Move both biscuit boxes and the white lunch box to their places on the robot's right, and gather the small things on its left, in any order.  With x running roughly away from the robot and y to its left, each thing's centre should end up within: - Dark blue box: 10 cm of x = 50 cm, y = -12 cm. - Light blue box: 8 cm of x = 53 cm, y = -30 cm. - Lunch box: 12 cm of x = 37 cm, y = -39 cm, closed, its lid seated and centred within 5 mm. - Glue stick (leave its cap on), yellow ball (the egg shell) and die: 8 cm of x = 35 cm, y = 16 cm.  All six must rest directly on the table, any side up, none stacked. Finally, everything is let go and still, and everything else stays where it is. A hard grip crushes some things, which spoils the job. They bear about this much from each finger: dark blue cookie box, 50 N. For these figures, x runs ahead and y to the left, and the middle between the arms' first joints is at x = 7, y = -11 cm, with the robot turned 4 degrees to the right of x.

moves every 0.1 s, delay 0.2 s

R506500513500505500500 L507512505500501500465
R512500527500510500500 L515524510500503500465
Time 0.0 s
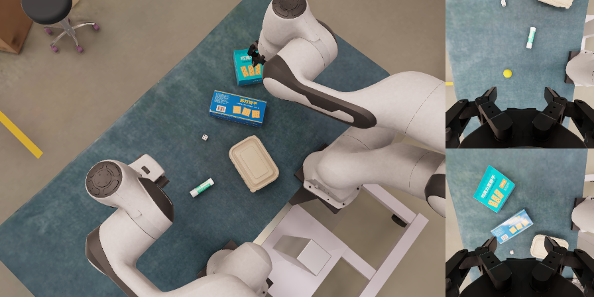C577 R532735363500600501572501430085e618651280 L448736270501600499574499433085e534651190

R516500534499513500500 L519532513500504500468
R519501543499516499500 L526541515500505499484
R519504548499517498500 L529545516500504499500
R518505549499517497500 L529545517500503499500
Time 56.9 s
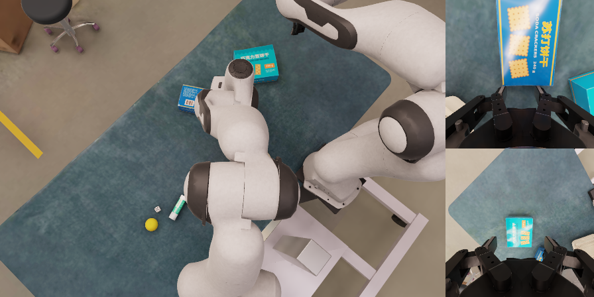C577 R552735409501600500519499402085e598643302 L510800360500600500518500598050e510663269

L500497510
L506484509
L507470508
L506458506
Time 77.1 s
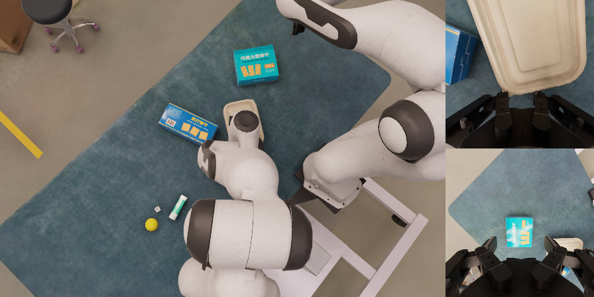C577 R552735409501600500519499402085e598644302 L515801319499600496600501497036e512650248

L500445515505499501540
L498463513505498501540
L497478510503498502533
L497486508502498502521
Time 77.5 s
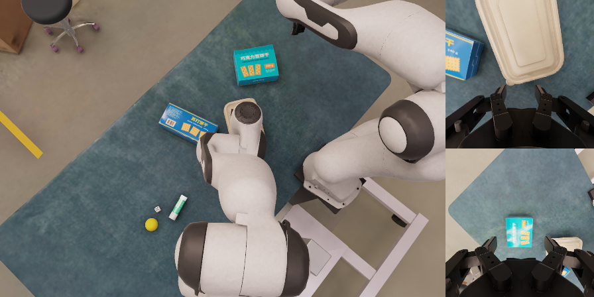C577 R552735409501600500519499402085e598644302 L517789320501600496600499495058e509646239

L497488508502498502508
L498487508502498502500
L500488508
L502489506
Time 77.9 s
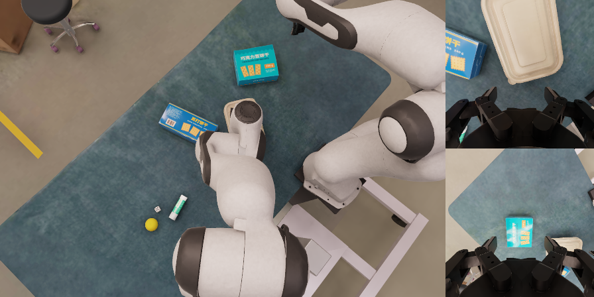C577 R552735409501600500519499402085e598644302 L516787321500600497600500496085e509645237

L503493504
L502497502
L500501500
L499503500
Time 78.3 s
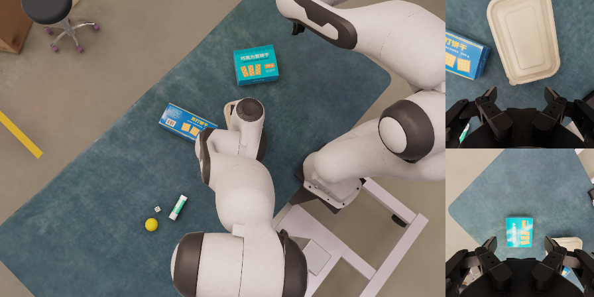C577 R552735409501600500519499402085e598644302 L516784323499600499600501497085e508645235

L499503500
L499503500
L499503500
L499503500
L500503500
L500503500
L500503500
L500503500
L500503500
L500502501
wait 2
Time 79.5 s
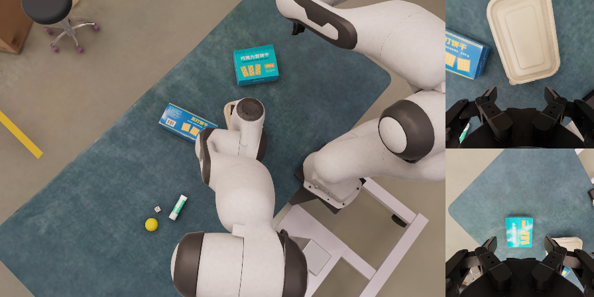C577 R552735409501600500519499402085e598644302 L516784322499600498600501497085e508645235

hold
L500499502
L500499502
L500499502
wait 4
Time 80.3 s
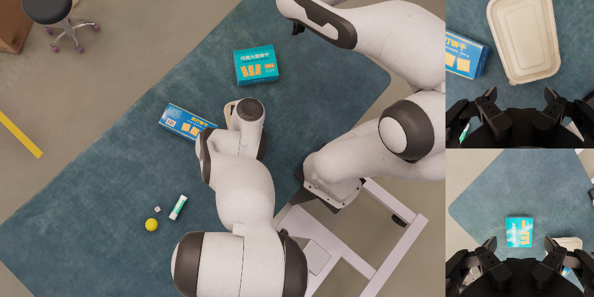C577 R552735409501600500519499402085e598644302 L516784322499600498600501497085e508645236

R502515501500500500495 L487498493
R503530501500501500495 L475496485
R504539501500501500495 L467494480
R505548502 L460491472
R505552504 L458487466
R505553507 L459484463
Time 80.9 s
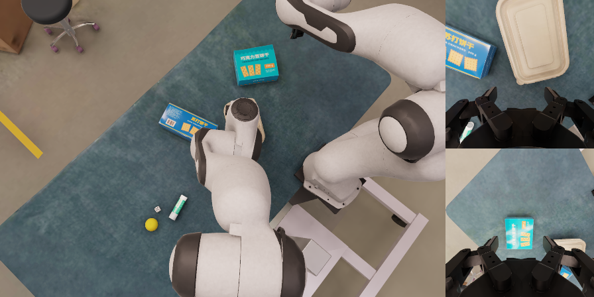C577 R553741408500600501519501402080e598643303 L510785322497600498600503498085e507645235

R505555509 L460483461501502498500
R505556510 L462483460501502497500
R505555510 L464484460501502497500
R505556510 L464484460
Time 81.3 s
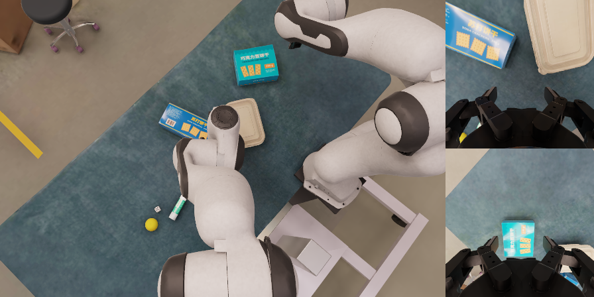C577 R554755408499600501518501402080e596643306 L497783315497600498600503498085e503644228

R505556509 L464485460
R505556509 L465485461
R504555509498501500500 L466486461
R504555509 L466486462
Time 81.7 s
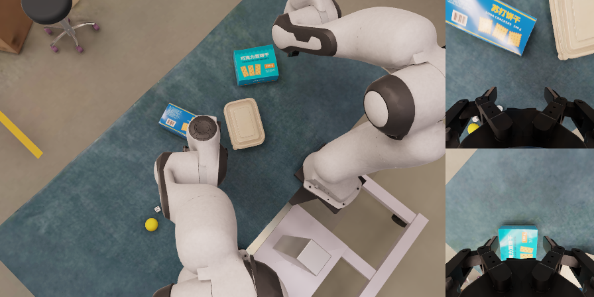C577 R555769409500600501519501402080e592644314 L484780307497600498600503498085e500643219

R503554508498502500500 L468487462
R502540508498502500500 L468487463
R501527507498502500500 L468487463
R500515507 L470488464
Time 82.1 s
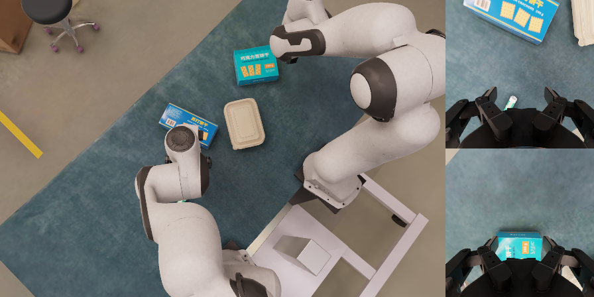C577 R557783409501600501519501402080e587645323 L471777299497600498600503498085e498643211

R499507508 L470488464
R498505508 L471489465501501498500
R498505508 L475490468501501498500
R499505508 L484491474501502497500
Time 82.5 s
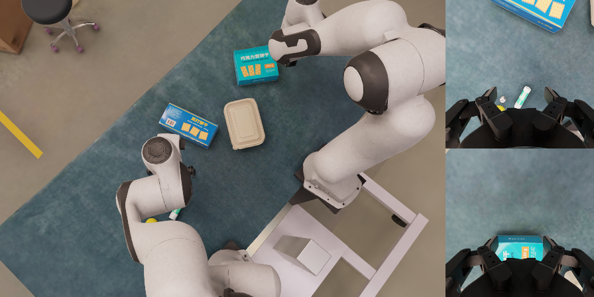C577 R557787409502600501518500402080e585647326 L459774291497600497600503498085e498644204

R500506507 L489492478501502497500
R500506505 L492493481501502497500
R500505503 L492493483501502498500
R499502501 L493493484501502498500
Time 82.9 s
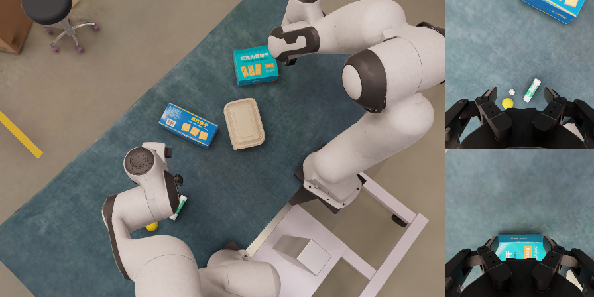C577 R557787410501600500517500401080e585647328 L451773285497600497600503499085e498644200

L494493486501502498500
R499498499 L496492487501502498500
R499497498 L497492488501502498500e500505478
R499497498 L497492489501502498500
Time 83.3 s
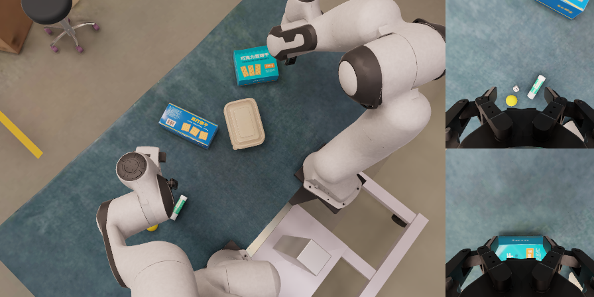C577 R557789411501600500517499401080e583648330 L447773282497600497600503499085e498644198

R499497498 L498492489501502498500
R499497498 L501493491502502497500
R499497498 L504494493501502497500
R500497498 L506495494501502498500
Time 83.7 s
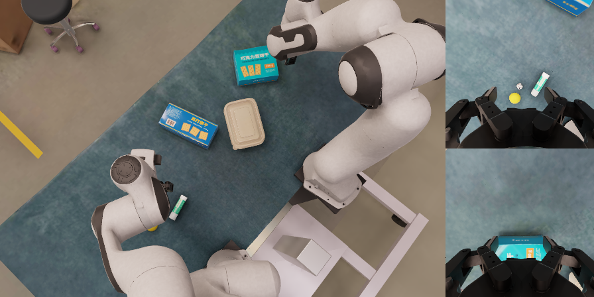C577 R557788411501600500517499401080e583648330 L444772279497600497600503499085e498645197

R500497498 L507495495501502498500
R500497498 L507495496501503498500
R500497498 L507495496501502498500
R501498498 L507495496501502498500
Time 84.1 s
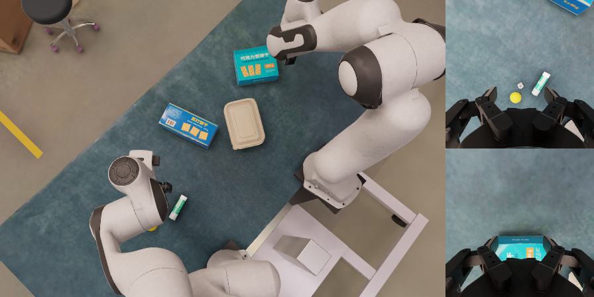C577 R557788411501600500517499402080e583648330 L443772279497600497600503499085e498645196

R501499497 L506496497
R501500497 L505499498
R501501496 L505501499
R501501496 L504503499
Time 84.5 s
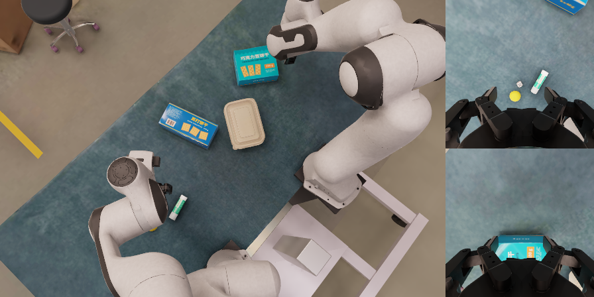C577 R557788412501600500517500402080e584648329 L444770278498600498600502497085e498646194

R501500497 L503503500
R501500498 L501502501
L499501502
L499501502
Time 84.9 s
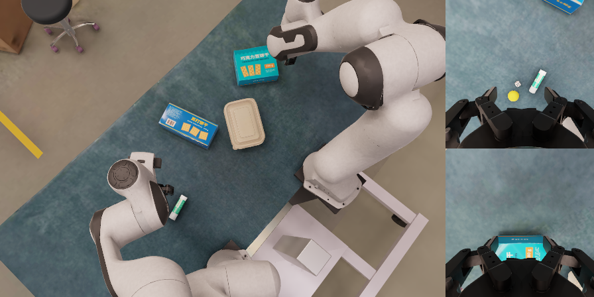C577 R557788411501600500517500402080e584648329 L445770277499600498600501497085e499646192

L499501502
L498501502
L498501502
L498501501
L498501501
hold
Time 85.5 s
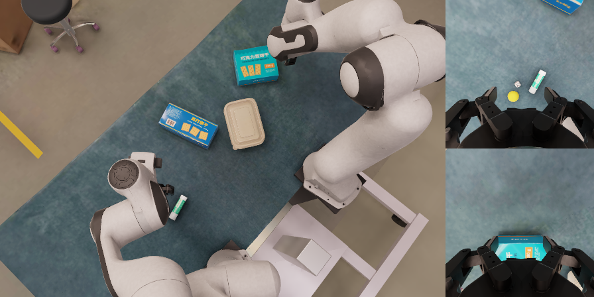C577 R557788411501600500517500401080e584647329 L445770278499600499600501497085e499646192

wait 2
R499515502
R499530503
R499540504
R499546506
R500547508
R495541508
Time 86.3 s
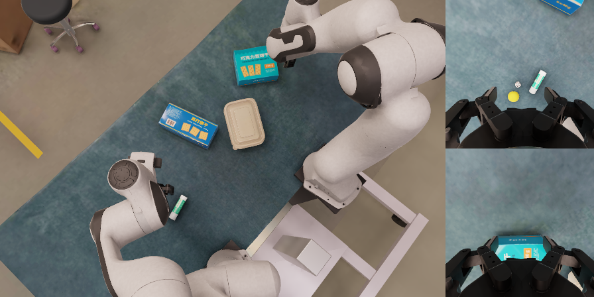C577 R556792409500600499516499401080e582648331 L445770278499600499600501497085e498646192

R490533508
R484523510501498500500
R480515512501496500500
R469510515502490500500
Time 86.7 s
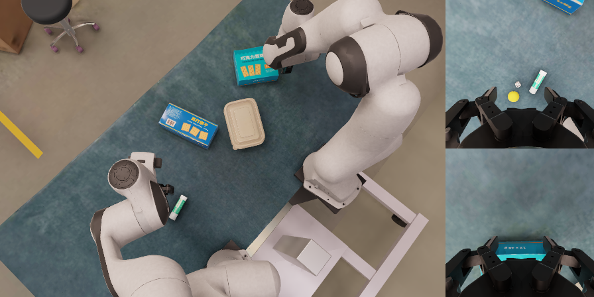C577 R556800408501600498516498401080e579651337 L445771278499600498600501497085e498646192

R459509516502485500500
R457510516501483499500
R452511513501481499500
R450512510500479498500
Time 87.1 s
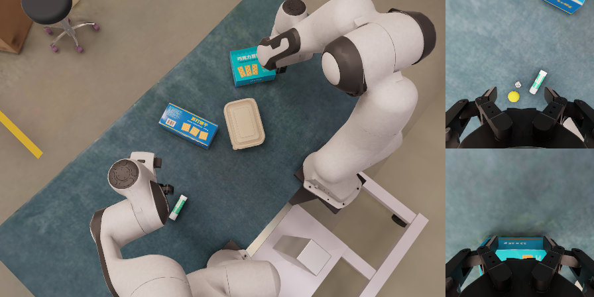C577 R548801409499600499524499403080e576653339 L445771278499600498600501497085e498646193

R448513507500477498500
R447513504500477497500
R447513501501476497500
R448513499501476497500
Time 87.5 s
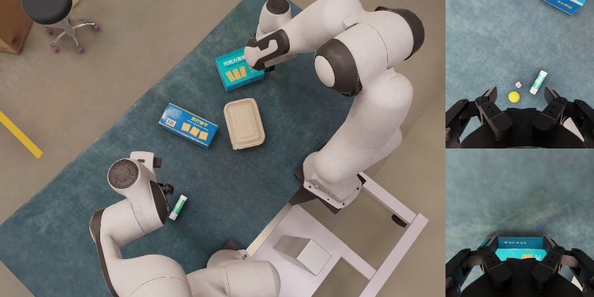C577 R535801409498600499542500409080e572654340 L445770278499600499600501497085e498646193

R449513493501479497500
R451513489501482497500
R454513486501484497500
R456513482501488497500
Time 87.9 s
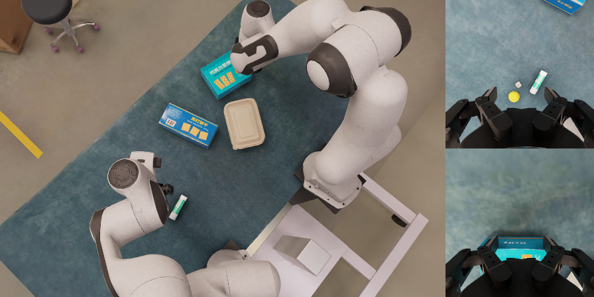C577 R522801407498600499557500418080e568656341 L445771278499600498600501497085e498646193

R458512479501491497500
R465512482501494497500
R470512485501496497500
R483506496501498497500
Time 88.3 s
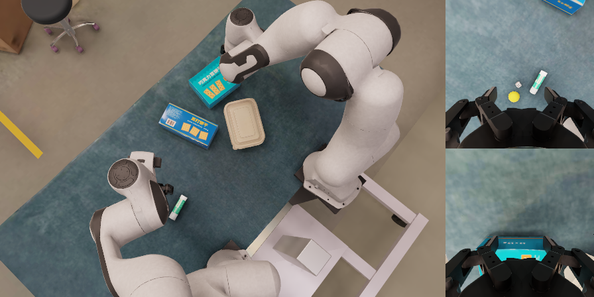C577 R509801399498600499567500426080e564657339 L445771278499600498600501497085e498646193

R493500506501499497500
R498479510502499497500
R499457510502500497500
R500438509502500497500
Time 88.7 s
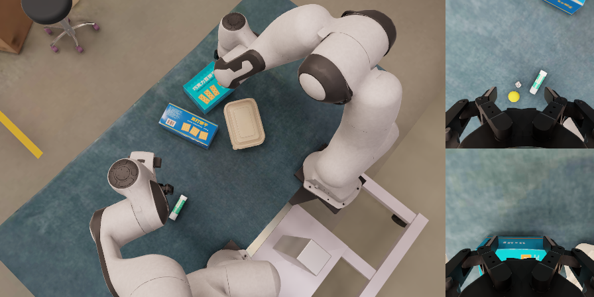C577 R505801395498600498569500427080e564656337 L445771278499600498600501497085e498646193

R501425508503500497500
R503420506503500498500
R504422505503500498500
R504447505503500498505
